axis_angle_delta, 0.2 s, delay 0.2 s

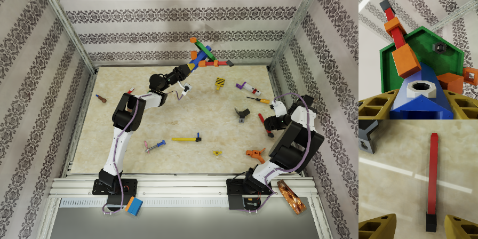R 279 -449 93, 33 13 -93, 23 -97 -6, 47. L 501 -53 275, 32 -86 40, 66 -10 -74, 38. Camera -173 -11 966, 49 2 -87, 0 -100 -2

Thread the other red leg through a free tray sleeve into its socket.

right position: -1.2 -1.5 -0.2; rotation: -0.79 0.56 -0.24 5.0; gripper: 4.7
left position: -0.1 0.0 0.2; rotation: -0.19 -0.44 -0.88 0.6; gripper: 0.0
